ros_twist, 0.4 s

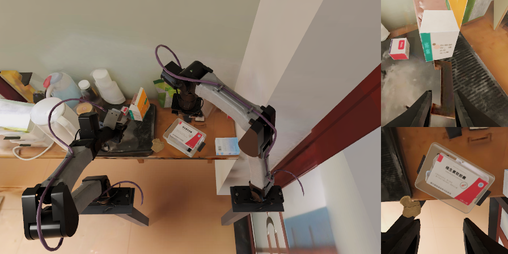R 265 -10 239, 11 11 -99, -11 -99 -13, 42. L 279 261 128, 70 -35 -62, -42 -90 3, 21. Camera -184 -23 922, 50 -1 -87, -1 -100 1

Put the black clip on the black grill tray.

right_twist: {linear: {x: 0.028, y: -0.002, z: -0.021}, angular: {x: -0.06, y: -0.07, z: 0.54}}
right_gripper: {position: 0.042}
left_twist: {linear: {x: 0.043, y: 0.089, z: -0.093}, angular: {x: 0.04, y: 0.07, z: 0.34}}
left_gripper: {position: 0.000}
